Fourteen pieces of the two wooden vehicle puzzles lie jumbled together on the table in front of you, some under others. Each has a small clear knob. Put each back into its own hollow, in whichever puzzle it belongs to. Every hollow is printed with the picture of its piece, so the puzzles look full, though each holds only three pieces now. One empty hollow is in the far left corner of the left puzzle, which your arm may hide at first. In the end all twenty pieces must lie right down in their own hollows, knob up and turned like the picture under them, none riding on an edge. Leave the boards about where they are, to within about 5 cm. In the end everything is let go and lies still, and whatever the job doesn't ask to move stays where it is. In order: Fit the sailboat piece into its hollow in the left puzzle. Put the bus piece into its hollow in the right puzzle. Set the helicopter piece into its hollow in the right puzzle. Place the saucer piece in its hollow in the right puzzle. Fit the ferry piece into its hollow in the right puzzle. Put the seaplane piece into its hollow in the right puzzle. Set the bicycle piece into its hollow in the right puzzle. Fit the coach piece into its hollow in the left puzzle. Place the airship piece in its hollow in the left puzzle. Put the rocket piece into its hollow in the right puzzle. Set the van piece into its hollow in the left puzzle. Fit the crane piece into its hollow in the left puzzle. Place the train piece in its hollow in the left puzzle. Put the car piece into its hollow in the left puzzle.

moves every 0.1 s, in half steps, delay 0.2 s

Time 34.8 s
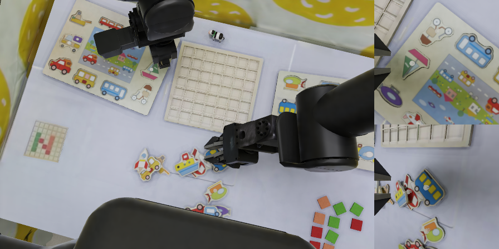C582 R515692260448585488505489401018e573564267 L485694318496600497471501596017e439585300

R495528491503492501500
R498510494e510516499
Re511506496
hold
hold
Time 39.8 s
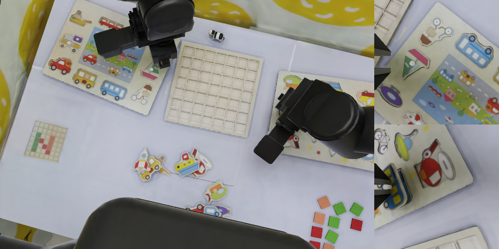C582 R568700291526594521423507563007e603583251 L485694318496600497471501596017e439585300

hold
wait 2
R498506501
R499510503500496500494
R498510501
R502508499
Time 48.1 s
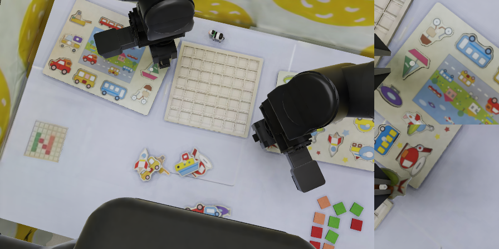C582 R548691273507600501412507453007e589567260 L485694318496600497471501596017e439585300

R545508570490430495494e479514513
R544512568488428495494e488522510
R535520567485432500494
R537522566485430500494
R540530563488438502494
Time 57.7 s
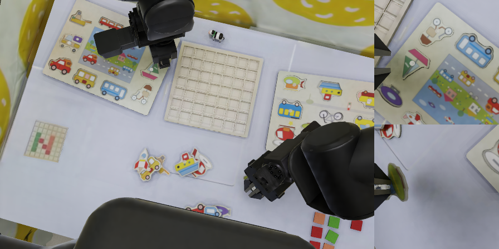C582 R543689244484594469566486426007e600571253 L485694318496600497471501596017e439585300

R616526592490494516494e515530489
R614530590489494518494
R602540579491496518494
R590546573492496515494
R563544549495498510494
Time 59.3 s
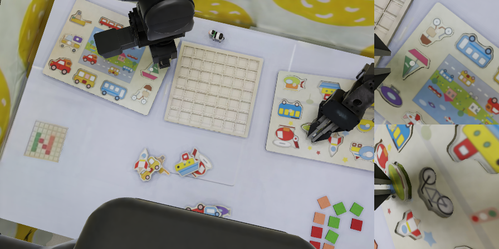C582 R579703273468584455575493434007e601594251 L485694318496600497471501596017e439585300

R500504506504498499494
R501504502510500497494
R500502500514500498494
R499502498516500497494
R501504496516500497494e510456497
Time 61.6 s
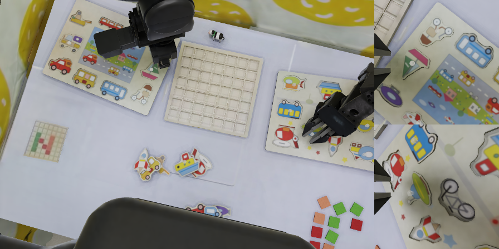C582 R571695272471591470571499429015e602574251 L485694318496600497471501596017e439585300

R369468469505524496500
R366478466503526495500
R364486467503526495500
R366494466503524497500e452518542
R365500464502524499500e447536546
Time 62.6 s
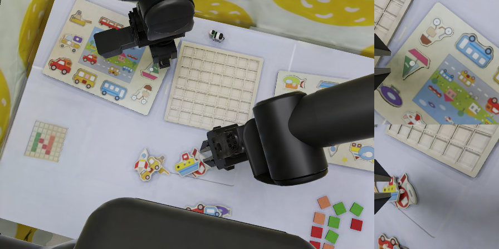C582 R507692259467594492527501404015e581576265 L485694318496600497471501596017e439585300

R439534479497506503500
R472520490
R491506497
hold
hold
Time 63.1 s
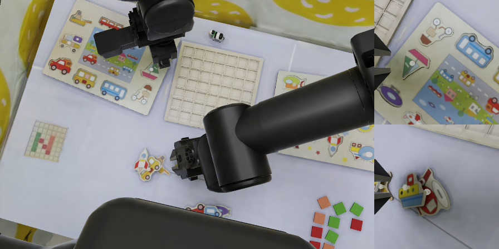C582 R495699256466594493522501402015e572591268 L485694318496600497471501596017e439585300

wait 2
R509518501
R520536502499502496500
R518536498
R508522500e519538486
R502512499e522538485
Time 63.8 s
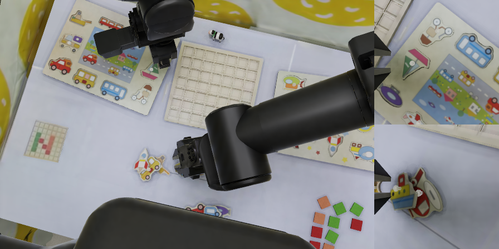C582 R497702256468594494521500402015e573593268 L485694318496600497471501596017e439585300

R501506496
R499502498500500500484
R500500500500500500484
R500500500500500500491
R500500500500500500494
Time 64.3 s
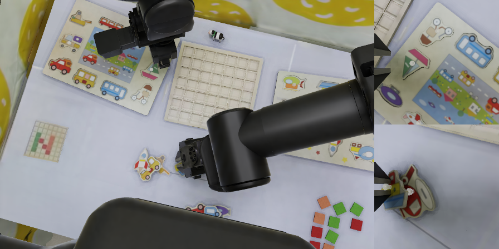C582 R497705256468595493521500402008e575598266 L485694318496600497471501596017e439585300

R500500500500500500494
R500500500501500502494
hold
hold
hold
hold
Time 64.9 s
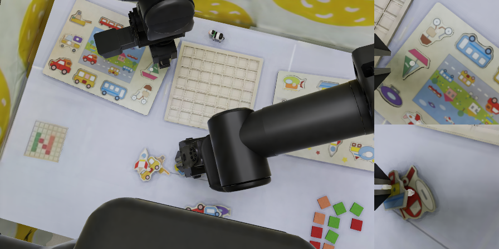C582 R497705256468594494521500402007e576597266 L485694318496600497471501596017e439585300

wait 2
R500480500
R500460500
R519454515496510495494
R539458526493520492494e540484488
R557466537487542485494e546498479
R565470534481560481494
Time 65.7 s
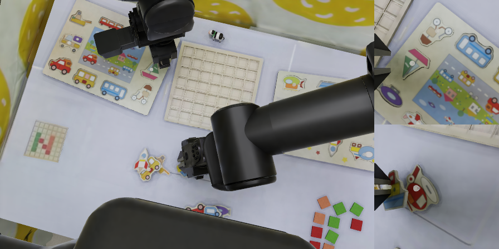C582 R500698257470595492516497401007e578594265 L485694318496600497471501596017e439585300

R563476541482566476494
R562480539482566476494
R560486538486568475494
R562490537488568474494
R561494535490568474494
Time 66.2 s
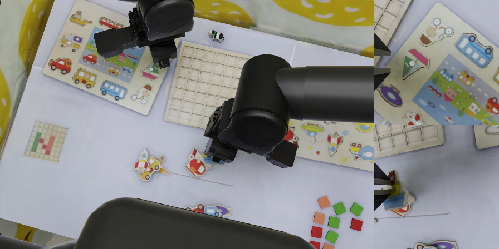C582 R517692264484598489462484409007e586594262 L485694318496600497471501596017e439585300

R564494537493570471494
R565496534495568470494
R565498534497568471494
R564498532499568471494
R563498529501568470494
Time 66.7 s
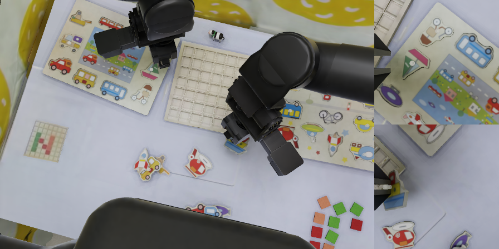C582 R533690272503599485410496456007e591591259 L485694318496600497471501596017e439585300

R561498529503568470494
R560500525505566469494
R558500526507566469494e526514477
R558500524509566470494e523518478
R553502521512566471494
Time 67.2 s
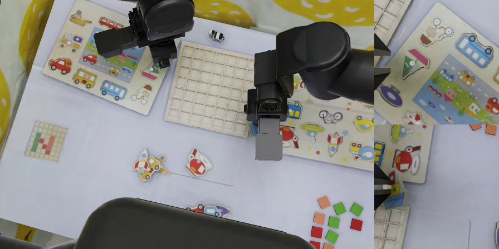C582 R549690280522596482405525517007e597591255 L485694318496600497471501596017e439585300

R553502523516564470494
R554504525518562469494
R556506525518562469494
R556508525521560466494
R556508526523560466494
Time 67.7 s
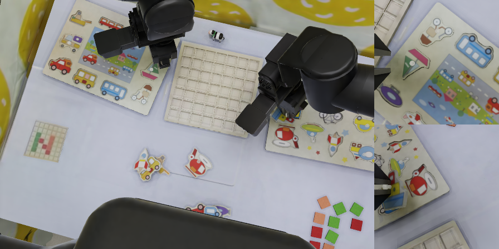C582 R564691287536591478441540570007e599594253 L485694318496600497471501596017e439585300

R556512525525558467494
R559514528527558466494
R559518528529556466494e454522527
R561520529531554463494e446528527
R563524529529546466494
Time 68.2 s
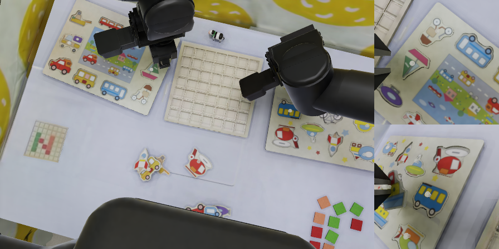C582 R580694294551583476499529596007e592601256 L485694318496600497471501596017e439585300

R561530527528542470494
R551534522519530480494
R537534518511518488494
R519520509505508494494
R503508501
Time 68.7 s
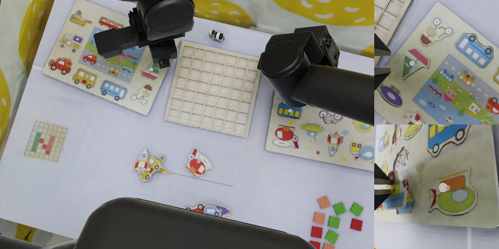C582 R594700301561575474533505594007e582609259 L485694318496600497471501596017e439585300

R497502503
hold
hold
hold
hold
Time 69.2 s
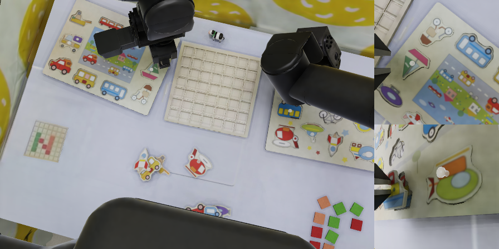C582 R595701301562574474534505594007e580612258 L485694318496600497471501596017e439585300

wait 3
R499502498
R501506497
R499508498
R498508501
R495506504503500503494
R497504503
R499504498507500508494
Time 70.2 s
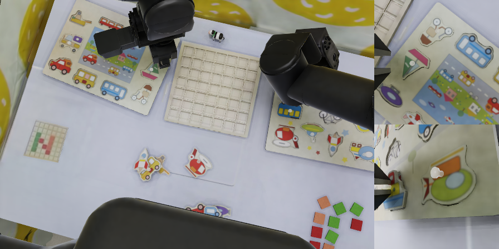C582 R594703301561575474534504594007e580612258 L485694318496600497471501596017e439585300

R501506497510500512494
R503508495510502514494
R503508497510500514494
R503504497505500509494
hold
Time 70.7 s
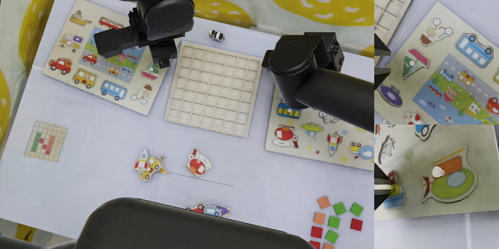C582 R594705301554582481534500594007e586613255 L485694318496600497471501596017e439585300

hold
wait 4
R500500500500500500514
R500498500500500500511
R500494500500500500508
R500488500
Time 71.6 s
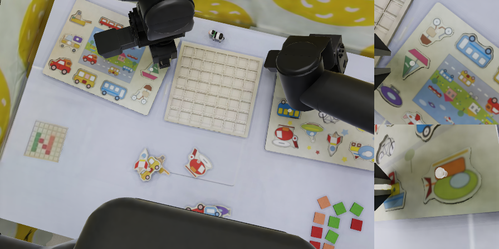C582 R594705301552583481534500594015e589612254 L485694318496600497471501596017e439585300

R502476499
R503466501
R481458491501498502500
R458454479500496506500
R421456460498486520500
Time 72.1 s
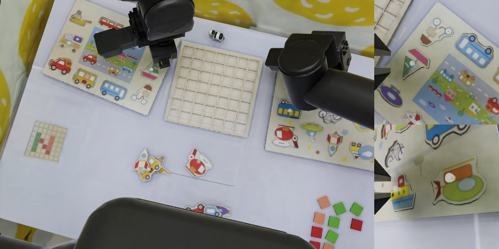C582 R593698300552583481534501594016e592608253 L485694318496600497471501596017e439585300

R396458448497480530500
R381468441497476537500
R379478439499476538500
R379490433500474540500
R378498431500472540500
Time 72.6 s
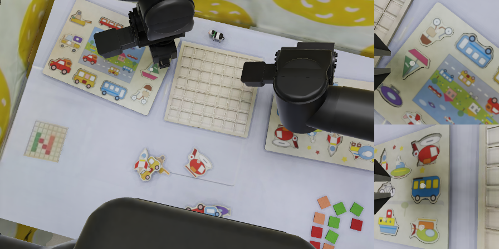C582 R567690287532594486517509598016e598605249 L485694318496600497471501596017e439585300

R378504431502472539500
R376508432502472539500
R376518432504472539500
R379524433505474536500
R392534435505478530500
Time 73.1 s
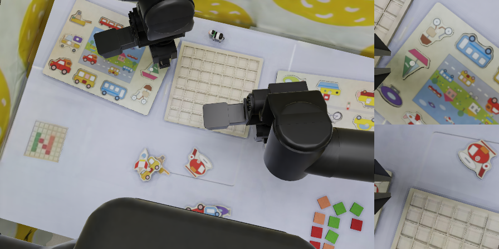C582 R536691271501600493488507599016e601614241 L485694318496600497471501596017e439585300

R403540442506482525500
R429542455503488516500
R451542465499494509500
R476526484
R492510494
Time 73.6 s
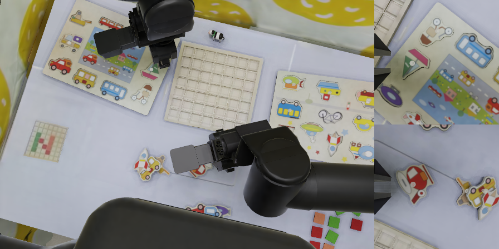C582 R515700260483598496474499597016e597626235 L485694318496600497471501596017e439585300

hold
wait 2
R482508497
R466516492
R467524487
R476526489502500499500
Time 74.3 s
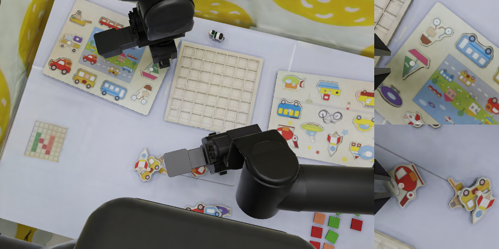C582 R511702258482598496474499597016e594629235 L485694318496600497471501596017e439585300

R490524495
R496520495
R502514499
R501508497
R501504497500500500484
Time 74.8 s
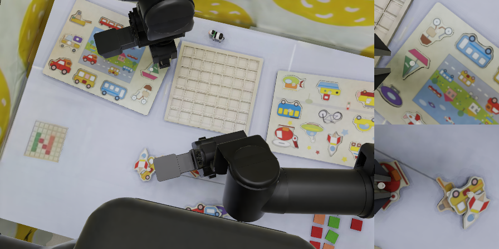C582 R508707257482598497474499597016e590632235 L485694318496600497471501596017e439585300

R499502498500500500484
R502502499500500500491
R502502499500500500494
R502502499500500500494
R502502499499500498494
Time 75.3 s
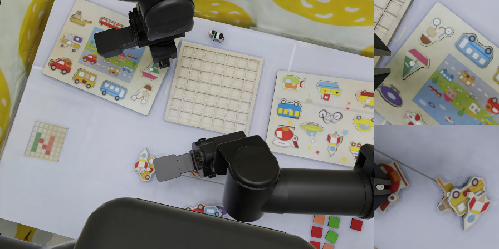C582 R508707257482598497474498596007e589632235 L485694318496600497471501596017e439585300

hold
hold
hold
hold
R502482499
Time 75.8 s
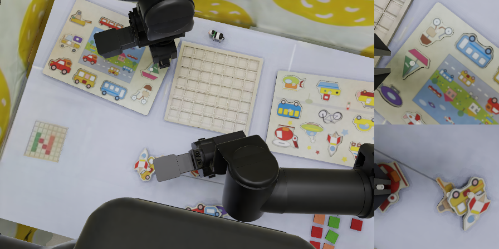C582 R508707257483598497474499596007e590631236 L485694318496600497471501596017e439585300

R502462499
R510450505503486501494
R522452510507474502494
R538462515513454500494
R540468513515436500494
R545476515516432497494
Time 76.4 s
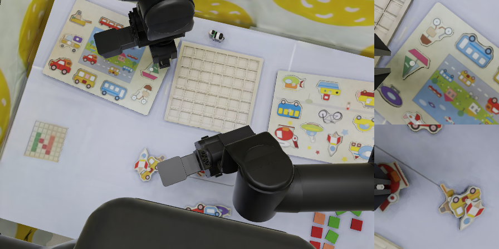C582 R511698258482598497456495590007e596623239 L485694318496600497471501596017e439585300

R543480518518432497494
R543484516515432495494
R541488517515432495494
R539490517515430495494
R541492517513430496494
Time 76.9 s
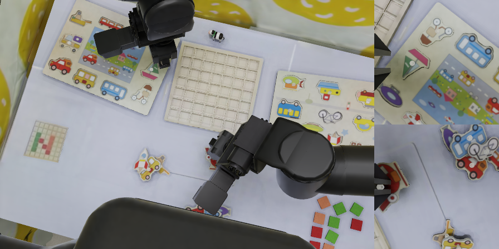C582 R520693260485599500411487544007e605605242 L485694318496600497471501596017e439585300

R539492517513432496494
R539492517513432494494
R536494514513430494494
R534496515513432494494e489466520
R535496512510432493494e487470519
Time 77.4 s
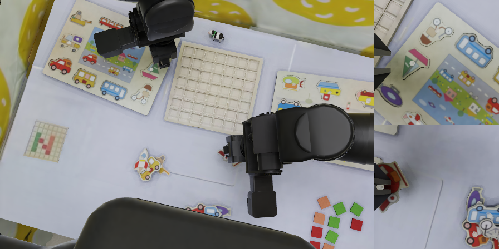C582 R529692263487599503403488480007e606592247 L485694318496600497471501596017e439585300

R533496511508430493494
R533496513510430493494
R535498510510430493494
R531500507508430491494
R531500507506430492494
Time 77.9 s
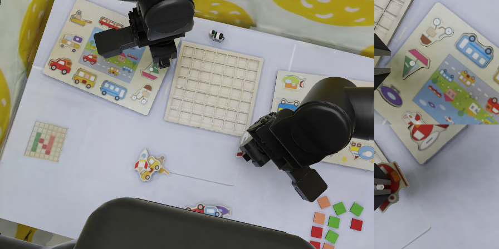C582 R539692265491599505434498425007e602584252 L485694318496600497471501596017e439585300

R533502504506430492494
R535502504506430492494
R534504500503430491494
R537506499503430491494
R537508499503430491494
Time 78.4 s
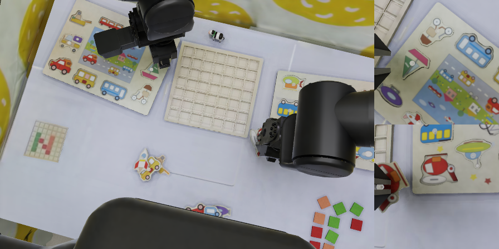C582 R547693268494600507492506401007e599576254 L485694318496600497471501596017e439585300

R544510499501432489494
R546514500501430489494
R549516502501430489494
R549522502501438489494
R549524504501444489494
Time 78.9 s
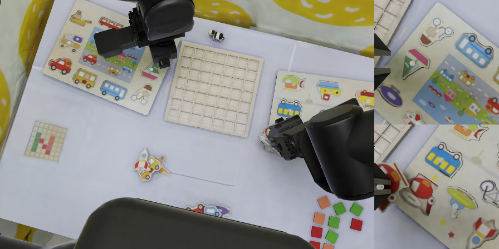C582 R556696270497600507554508416007e593566257 L485694318496600497471501596017e439585300

R540530502500460492494
R535532504500474494494e489518512
R516522499499488498494e501516504
R506510494
R499502498
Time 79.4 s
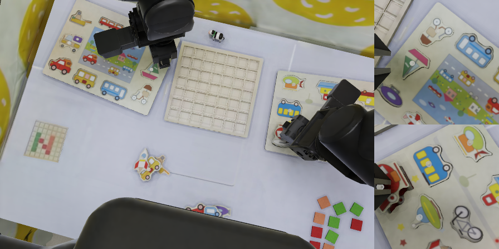C582 R564703271500600507579504438007e587565261 L485694318496600497471501596017e439585300

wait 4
R497502499
R496506499497502499494
R498508501
R499508503
R503506503502500499494
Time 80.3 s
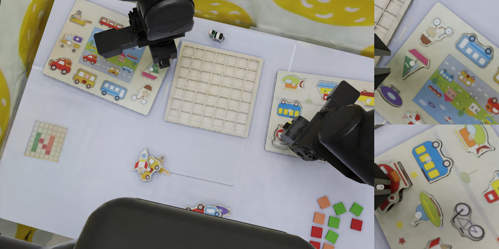C582 R564704271501600506578503437007e587566261 L485694318496600497471501596017e439585300

R503504503503498497494
R503504501506498492494
R499506496509500487494
R494506494509500487494
R491506492509498487494
